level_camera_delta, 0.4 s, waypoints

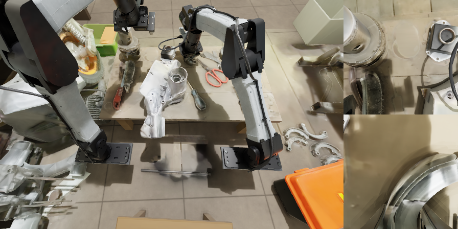R 74 537 583, -7 97 21, 96 0 29, 32. L -136 352 533, 1 89 45, 100 1 -4, 97. Camera 551, -2 90 43, 100 2 0

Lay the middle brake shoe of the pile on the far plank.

R500497499501499500514 L500500500500500500501
